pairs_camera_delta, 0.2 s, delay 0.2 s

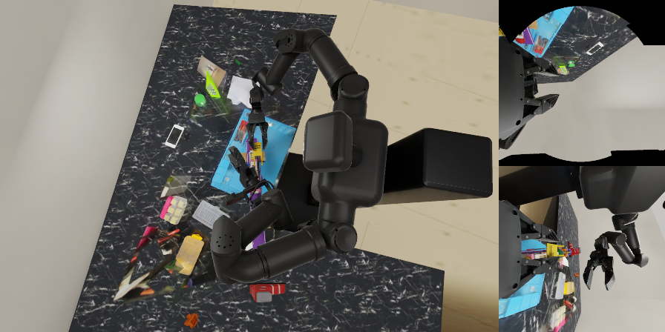R 35 -82 1101, 5 99 -13, -99 6 9, 39. L -72 -57 993, -52 -78 35, 9 -45 -89, 51. Camera 1259, 0 -19 -98

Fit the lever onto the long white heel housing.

R: position x=-14 y=+25 z=+19 rotation rx=+2.5 ry=-5.1 rz=+0.0 grip=-7 | L: position x=+0 y=+0 z=+0 rotation rx=+0.0 ry=-0.1 rz=+0.0 grip=+1
